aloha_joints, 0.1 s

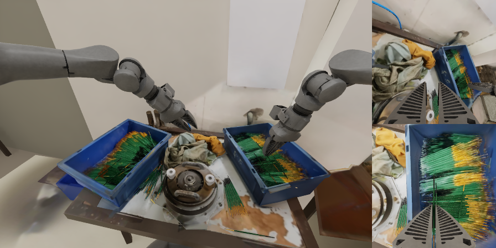R joints 34 -70 -108 -91 133 -69 -34, 382 -339 178, 19 11 -98, 14 -99 -8, 4. L joints -33 53 108 -101 -154 34 27, 438 -6 273, 31 -59 -75, -20 -81 55, 27. Base. Camera -116 26 636, 85 -1 -53, 0 -100 2
[-0.583, 0.924, 1.878, -1.770, -2.683, 0.597, 0.466, 0.23, 0.597, -1.222, -1.884, -1.588, 2.322, -1.212, -0.600, 0.03, 0.000, 0.000, 0.000]

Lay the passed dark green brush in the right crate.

[-0.569, 0.925, 1.867, -1.767, -2.680, 0.597, 0.471, 0.24, 0.566, -1.207, -1.883, -1.564, 2.249, -1.214, -0.564, 0.00, 0.000, 0.000, 0.000]
